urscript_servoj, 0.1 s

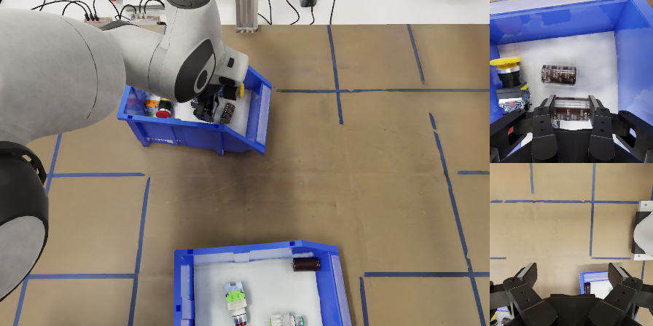R joints 0 -42 -1 -147 -1 103 45, 325 -375 385, -3 0 -100, -100 0 3, 85. L joints -29 39 4 -100 -5 139 37, 606 77 83, 2 -2 -100, -97 25 -2, 39. Camera 155 -1 794, 40 0 -92, -1 -100 0
servoj([0.0028, -0.7281, -0.0129, -2.5591, -0.0126, 1.8047, 0.7792]) # right
rq_move(0) # right
servoj([-0.5147, 0.6784, 0.0765, -1.7385, -0.0831, 2.4335, 0.6471]) # left
rq_move(139) # left

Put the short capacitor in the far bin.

servoj([-0.5295, 0.7486, 0.0922, -1.6821, -0.0771, 2.4670, 0.6014]) # left
rq_move(255) # left
